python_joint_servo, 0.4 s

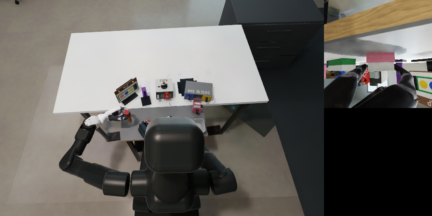R joints -40 4 77 2 -121 5 57, 394 119 23, 81 -27 -52, 34 94 4, 51, tips 0 87 169, 0 154 180, -12 94 122, -29 102 125, -46 106 121. L joints -28 57 -32 9 -56 -4 -42, 383 221 181, -43 -90 -2, 90 -43 2, 22, tips -2 108 157, -2 156 162, 11 110 106, 31 106 108, 49 108 108. Camera -92 20 1174, 46 0 -89, -2 -100 -1
right.servo_j([-0.703, 0.069, 1.344, 0.028, -2.106, 0.079, 0.997])
right.gripper.move(0.051)
right.move_thumb(0.000, 0.087, 0.169)
right.move_index(0.000, 0.154, 0.180)
right.move_middle(-0.012, 0.094, 0.122)
right.move_ring(-0.029, 0.102, 0.125)
right.move_little(-0.046, 0.106, 0.121)
left.servo_j([-0.482, 0.999, -0.554, 0.149, -0.979, -0.067, -0.732])
left.gripper.move(0.022)
left.move_thumb(-0.002, 0.108, 0.157)
left.move_index(-0.002, 0.156, 0.162)
left.move_middle(0.011, 0.110, 0.106)
left.move_ring(0.031, 0.106, 0.108)
left.move_little(0.049, 0.108, 0.108)

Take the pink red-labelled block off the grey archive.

right.servo_j([-0.702, 0.089, 1.325, -0.070, -2.064, 0.027, 1.090])
right.gripper.move(0.060)
right.move_thumb(0.000, 0.086, 0.170)
left.servo_j([-0.483, 0.996, -0.557, 0.144, -0.977, -0.064, -0.729])
left.gripper.move(0.000)
